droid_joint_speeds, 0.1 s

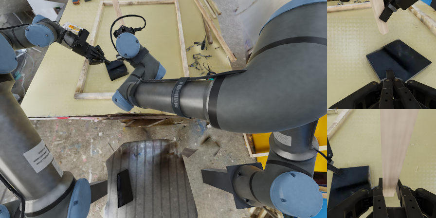R joints -36 -132 -89 -21 65 34, 659 84 66, 60 9 -80, 20 -98 4, 25. L joints -78 -137 -79 -83 46 124, 677 224 11, -19 -76 -63, -98 20 5, 0. Camera 116 -9 648, 37 -8 -93, -9 -99 5

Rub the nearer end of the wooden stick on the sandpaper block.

[0.19, -0.15, 0.06, 0.37, -0.30, 0.08, 1.00, 0.00, 0.00, 0.00, 0.00, 0.00, 0.00, 1.00]
